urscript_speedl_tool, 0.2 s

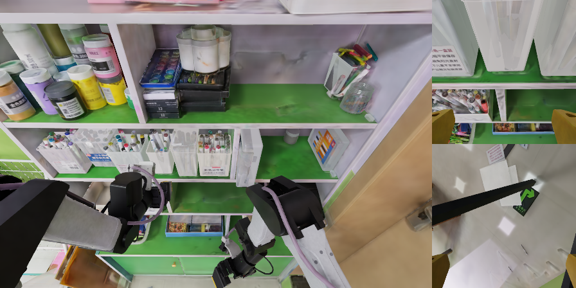R 42 811 181, -51 82 -24, 73 57 38, 94. L -203 525 371, 0 49 87, 100 0 0, 76. Camera 605, 0 68 73, 100 0 0

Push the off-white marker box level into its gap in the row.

speedl(in_tool([0.000, 0.000, 0.000, 0.00, 0.00, 0.00]), a=5) # right
rq_move(0) # right
speedl(in_tool([0.046, -0.001, -0.142, -0.02, -0.09, -0.02]), a=5) # left
rq_move(1) # left
